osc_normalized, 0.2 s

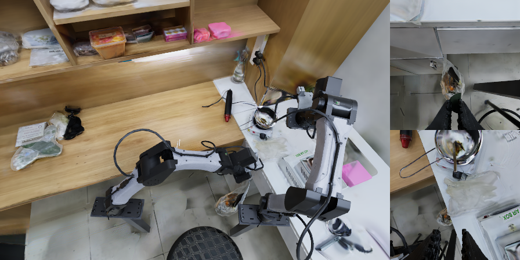R 271 -355 322, 46 1 -89, -2 -100 -3, 20. L 167 -240 63, 16 -56 -81, -95 -32 2, 8. Camera -176 -2 917, 55 0 -84, 4 -100 3

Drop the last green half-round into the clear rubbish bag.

[0.000, 0.000, 0.000, 0.000, 0.000, 0.000, 0.58, 0.001, 0.002, 0.001, 0.008, 0.005, -0.002, 1.00]
